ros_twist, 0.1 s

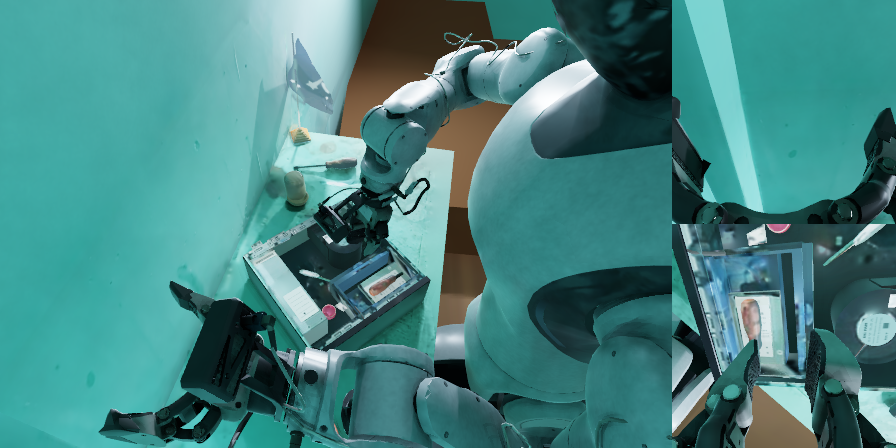R 266 -136 163, 14 29 -95, 61 -78 -14, 34. L 466 227 479, 98 -5 17, -6 -100 0, 121. Camera 266 355 857, 7 -61 -79, -99 -11 0

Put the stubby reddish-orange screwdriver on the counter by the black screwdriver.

right_twist: {linear: {x: -0.043, y: 0.053, z: -0.036}, angular: {x: -0.02, y: 0.13, z: 0.12}}
right_gripper: {position: 0.033}
left_twist: {linear: {x: 0.000, y: 0.000, z: 0.000}, angular: {x: 0.00, y: 0.00, z: 0.00}}
left_gripper: {position: 0.121}
